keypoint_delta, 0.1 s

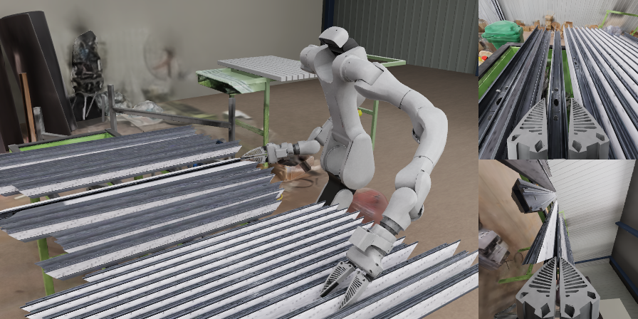R 25 803 2219, -99 14 -9, -16 -96 25, 5. L 254 811 1110, -63 70 -34, -54 -8 84, 60. Camera 955, 0 34 94, 100 0 0

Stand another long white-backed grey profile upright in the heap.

R498495505500500498501510497 L501486499497500503502501496
